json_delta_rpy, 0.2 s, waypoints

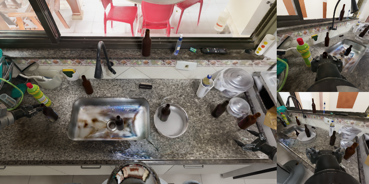R 301 -581 213, 71 41 -57, 49 -87 -1, 102. L 499 567 180, 65 -50 -57, -61 -79 0, 26. Camera 0 -4 1151, 52 -2 -85, -1 -100 1

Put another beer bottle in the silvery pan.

{"left": {"position": {"x": 0.1, "y": 0.9, "z": 0.1}, "rotation": {"roll": 0.1, "pitch": 0.1, "yaw": 0.1}, "grip": 0.00}}
